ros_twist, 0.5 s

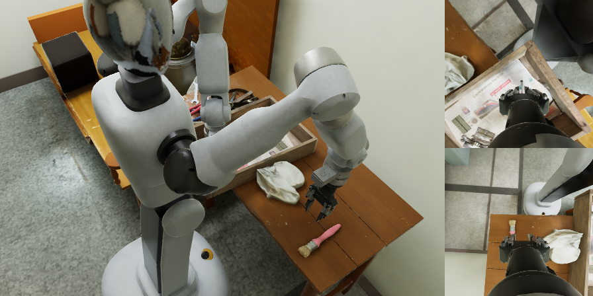R 344 -332 129, -17 0 -99, -5 100 1, 43. L 230 65 23, 0 -1 -100, -80 61 0, 18. Camera -206 -668 1130, 35 55 -76, 85 -53 0

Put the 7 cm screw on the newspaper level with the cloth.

right_twist: {linear: {x: 0.000, y: 0.000, z: 0.000}, angular: {x: 0.00, y: 0.00, z: 0.00}}
right_gripper: {position: 0.044}
left_twist: {linear: {x: 0.000, y: 0.000, z: -0.011}, angular: {x: 0.00, y: 0.00, z: 0.00}}
left_gripper: {position: 0.015}
